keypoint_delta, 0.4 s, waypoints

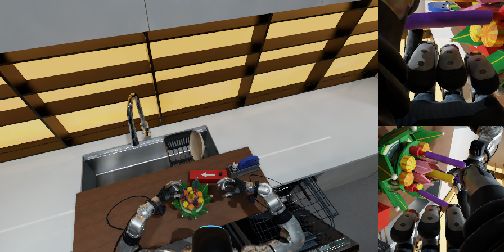R 122 800 290, -79 17 -59, 60 -1 -80, 18, tips 14 -91 142, 11 -119 140, 12 -90 92, 28 -90 92, 44 -95 87. L -35 833 308, 98 9 -15, 14 17 98, 21, tips -7 97 134, -8 129 134, 0 97 84, 14 99 85, 28 102 82. Camera 1038, -1 78 63, 100 1 0

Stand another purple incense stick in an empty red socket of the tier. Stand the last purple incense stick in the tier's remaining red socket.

R500500500497500504503500496t500499500i500501500m500500500 L454478502501504497497503488t500501500
